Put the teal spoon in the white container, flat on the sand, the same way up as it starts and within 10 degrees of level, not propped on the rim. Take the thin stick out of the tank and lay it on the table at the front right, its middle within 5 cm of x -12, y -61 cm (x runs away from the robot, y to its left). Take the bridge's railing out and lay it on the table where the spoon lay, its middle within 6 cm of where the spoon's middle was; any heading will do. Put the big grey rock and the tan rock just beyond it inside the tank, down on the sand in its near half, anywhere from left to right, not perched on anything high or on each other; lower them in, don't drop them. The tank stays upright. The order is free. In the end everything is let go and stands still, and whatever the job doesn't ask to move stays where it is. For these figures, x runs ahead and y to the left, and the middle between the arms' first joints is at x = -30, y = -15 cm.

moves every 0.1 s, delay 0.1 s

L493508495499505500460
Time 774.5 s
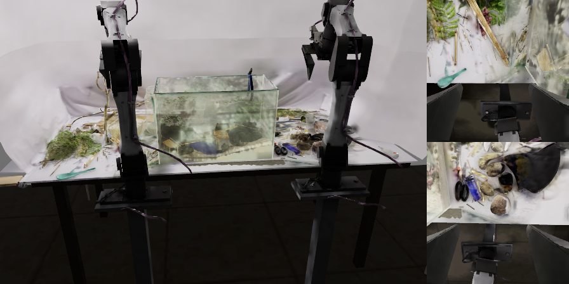C524 R596573560493588547599502510087 L420575541494588547599500514087

L485515491499510500460
L478521486500516500460
L478520483502520500480
L486512486504520500489
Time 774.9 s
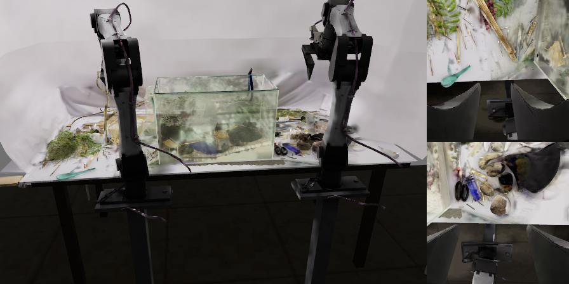C524 R596573560493588547599502510087 L414583537498591542600499508034

L488513488505521500500
L486517488506522500500
L485517488505521500500
L485518488506522501500
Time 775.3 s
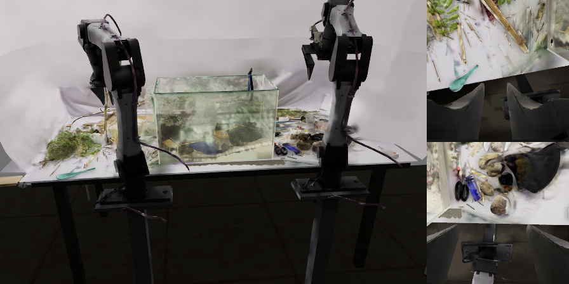C524 R596573560493588547599502510087 L407591531507591541600496493029

L484520488507523501500
L484520488506522501500
L484521489507522501500
L483524490507523501500
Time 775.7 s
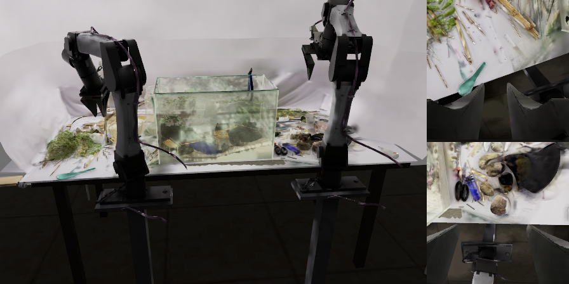C524 R596573560493588547599502510087 L401599525515590540597495476029

L483527490506522500500
L482529490506522500500
L482529489507521500500
L482529489507521501500
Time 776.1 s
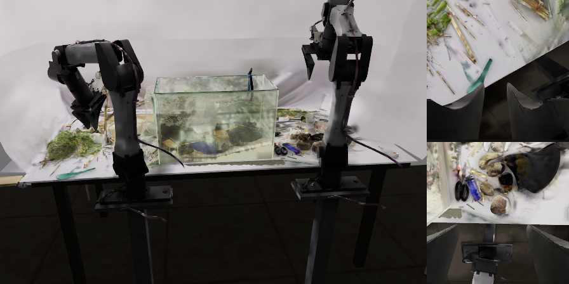C524 R596573560493588547599502510087 L395609519524589538591493459029

L483530489507520501500
L484532489507520501500
L484532489507518500500
L487531491507517500500
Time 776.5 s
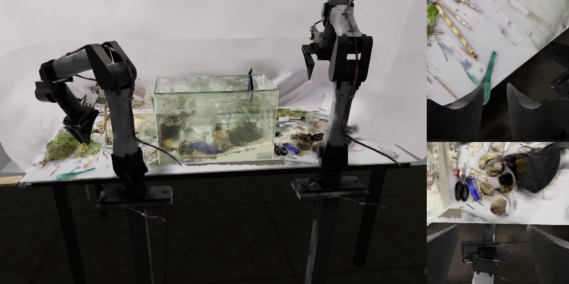C524 R596573560493588547599502510087 L390620513531588535582493444029

L489528494507514501500
L492524495506512501500
L493519496505510501500
L496511499504506500500
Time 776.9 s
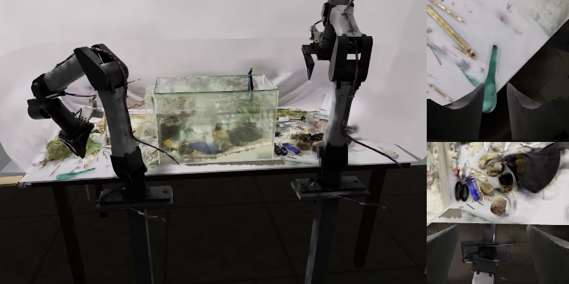C524 R596573560493588547599502510087 L386630509536587534575495434029

L497510500504504500500
L498510501503502501500
L499512501
L500510501
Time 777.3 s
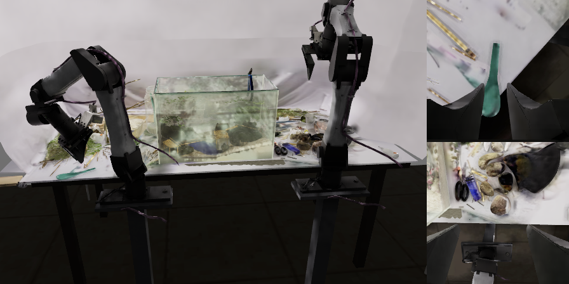C524 R596573560493588547599502510087 L385634509537587534572497430029

L500509501
L500509501
L500510500502501499500
L500507500
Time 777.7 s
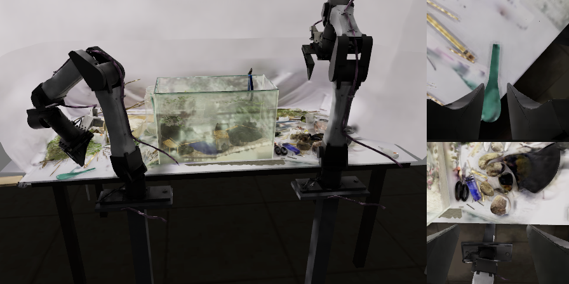C524 R596573560493588547599502510087 L385637509537587534571497430029

L499504500
L499502501
L499501501
hold
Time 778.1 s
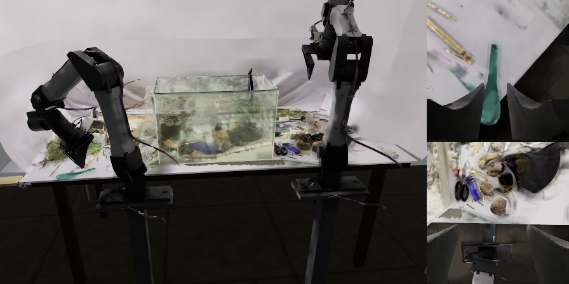C524 R596573560493588547599502510087 L385638509537586534571497429029

hold
L499501501
L499501502
hold
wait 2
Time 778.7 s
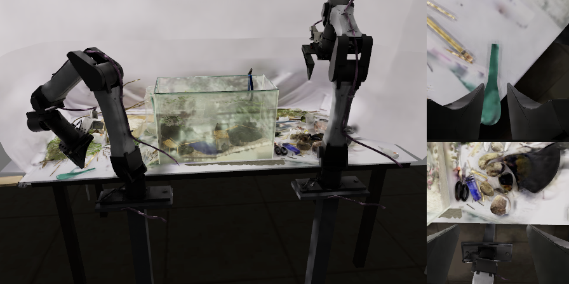C524 R596573560493588547599502510087 L385638509537586534571497429029

hold
L500503503
L499505504
L499506503
L500506502
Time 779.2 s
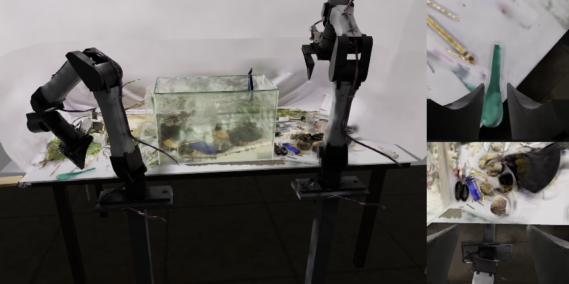C524 R596573560493588547599502510087 L384639509537586535571498429029

L501507502
L502507502
L502507501
L502507501
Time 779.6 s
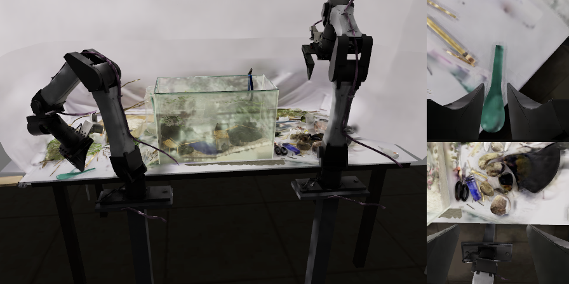C524 R596573560493588547599502510087 L384642510537586535571498429029

L502507501
L502507501
L501507501
L501507501
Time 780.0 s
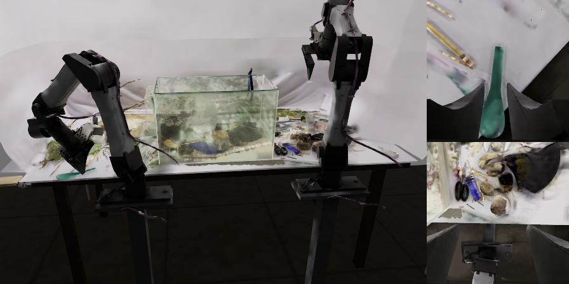C524 R596573560493588547599502510087 L384644510537586535571498429029

L502507501
L500500500
L500500500500500500500
hold
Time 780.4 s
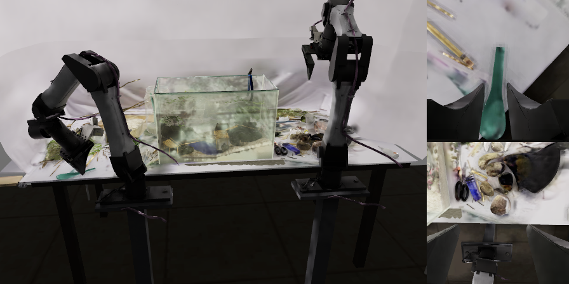C524 R596573560493588547599502510087 L384645510537586536571499429028

hold
L500500500500500500472
L500500500500500500472
L500500500500500500487
L500500500500500500487
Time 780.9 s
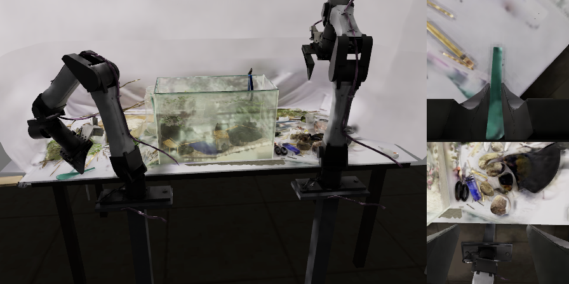C524 R596573560493588547599502510087 L384645510537586536571499429014

L500500500500500500487
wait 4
L500491500
L500481499
L499469509500499501490
L493457521501497504490
L490451540502494506490
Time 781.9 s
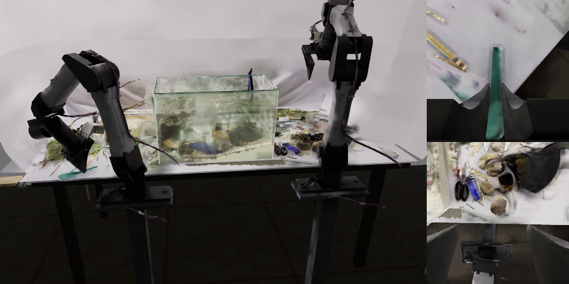C524 R596573560493588547599502510087 L386642509541585534571494430014

L496451553502491504490
L501459554501489502490
L505465549500487500490
L505470546500487499490
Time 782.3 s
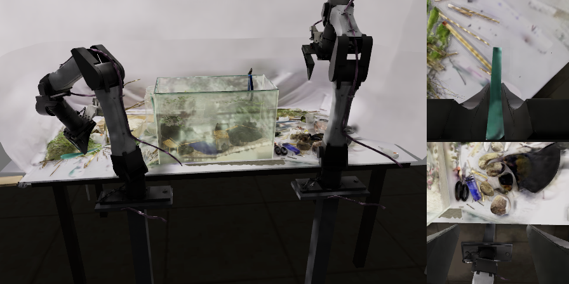C524 R596573560493588547599502510087 L385631524536586536574498432014

L503477533500489499490
L503481533500490498490
L504483538500490499490
L505480547501490499490
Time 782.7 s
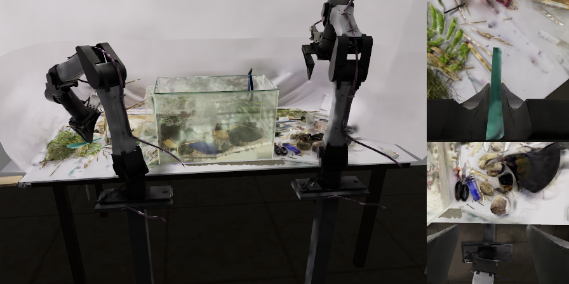C524 R596573560493588547599502510087 L387626534534586538579496439014

L504483535501491499490
L504483535501490499490
L505483539501490500490
L507481547501490500490
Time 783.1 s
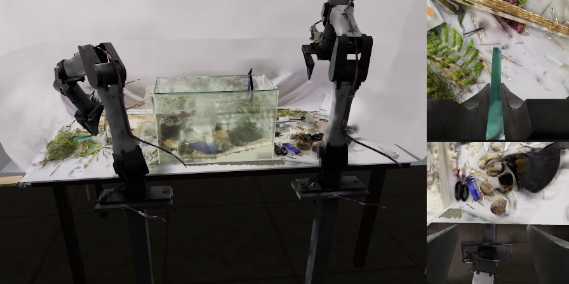C524 R596573560493588547599502510087 L388623545532586541583495445014

L505484534500491500490
L504485533500490500490
L504485538500489501490
L507483546501489502490
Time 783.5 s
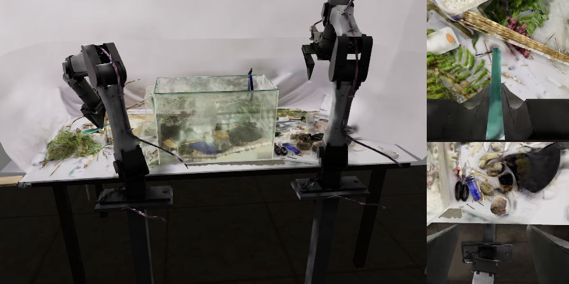C524 R596573560493588547599502510087 L391620557530585543587494451014

L506486534500491501490
L506486533500490501490
L505486538501489502490
L509485545502489502490
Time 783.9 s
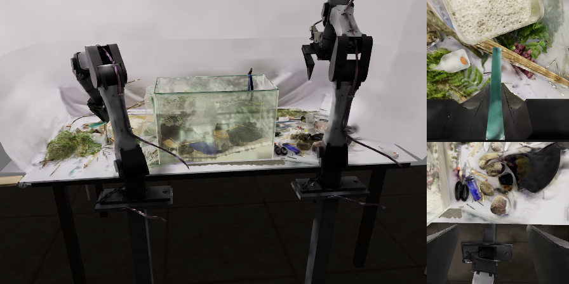C524 R596573560493588547599502510087 L393618568527585545590494457014

L508487534501491501490
L508488533501490501490
L507488538502488502490
L511488545502487502490
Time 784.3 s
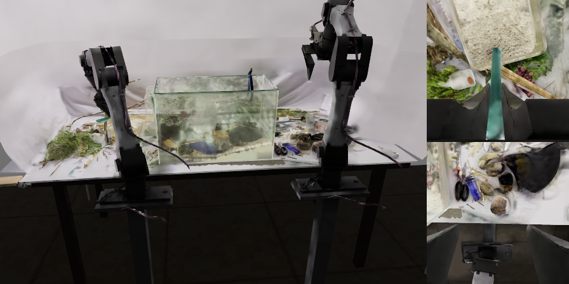C524 R596573560493588547599502510087 L396617579523585547593495464014

L510489534502490502490
L509491533502489502490
L509493537503488502490
L513495545503487502490
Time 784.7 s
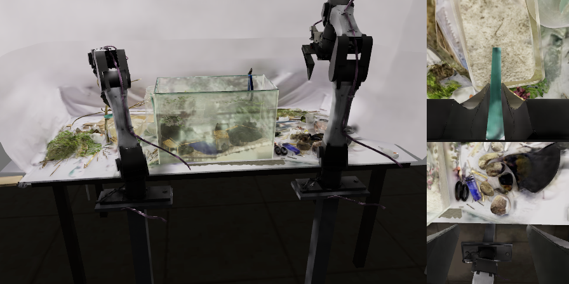C524 R596573560493588547599502510087 L399616590518584550596496472014

L512496533502490501490
L511502531502489501490
L508503532503489502490
L508504535504488503490
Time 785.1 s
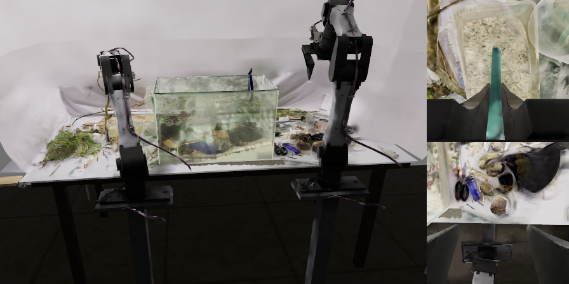C524 R596573560493588547599502510087 L403619601514584553598496480014

L508502525503491502490
L506504516502493502490
L501504512503495502490
L501507510502496502490
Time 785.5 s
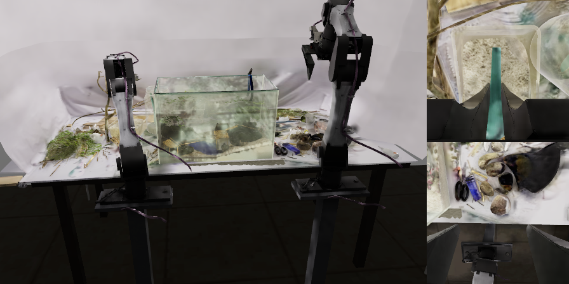C524 R596573560493588547599502510087 L405623608510582556599497486014

L504514504499496501490
L504512503499497501490
L505511501498498501490
L504509501
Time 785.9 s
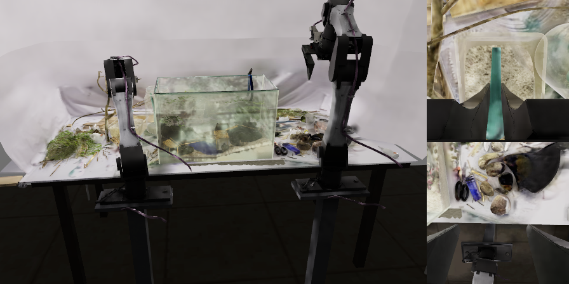C524 R596573560493588547599502510087 L405626609509582557599498488014

L504509501
L504511500
L504510499
L504504500
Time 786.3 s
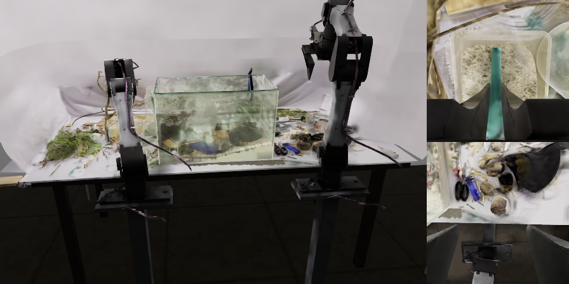C524 R596573560493588547599502510087 L405630609509582556599497488014

L504499501
L503497502
L503497502
L503496502
L503496502
L503496502
L503496502
L503496502
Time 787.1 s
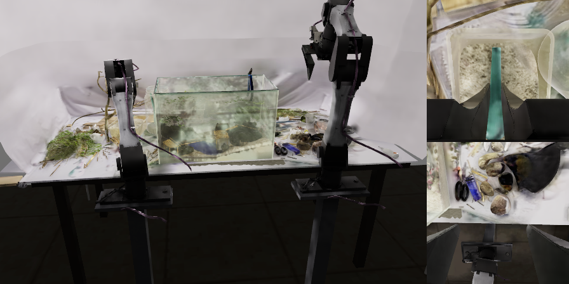C524 R596573560493588547599502510087 L405631609509583556599497488014

L503496502
L503496501
L503496501
L503497501
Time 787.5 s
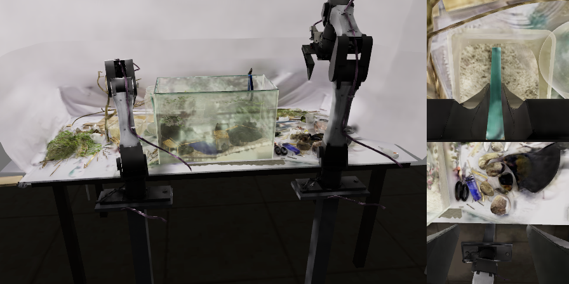C524 R596573560493588547599502510087 L405632609507583555599499489014

L503496500
L501496500
L500496500
L500496500
L500496500
L500496500
L500496500
L500496500
L500496500
L500496500
L501496500
L501496500
L501496500501500500540
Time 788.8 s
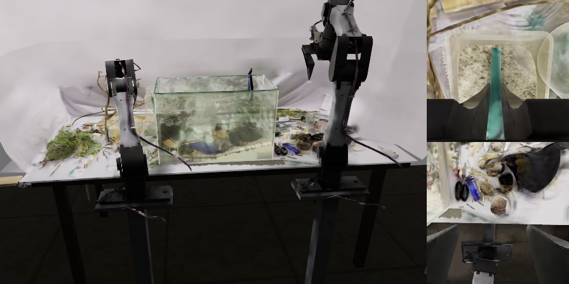C524 R596573560493588547599502510087 L405632609507583555599499489014

L500495500501500500540
L500488501501500500530
L500480502
L500466500
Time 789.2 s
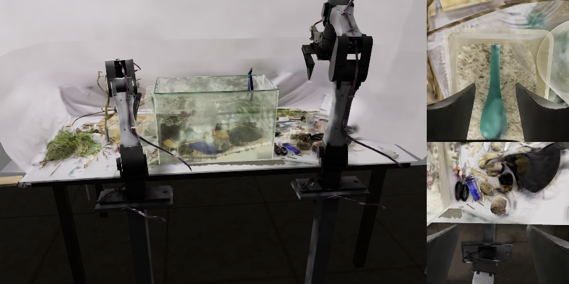C524 R596573560493588547599502510087 L406632608508584554599498489053

L499454502504501502500
L502447493505501502500
L504440487506502503500
L511432478506504504500
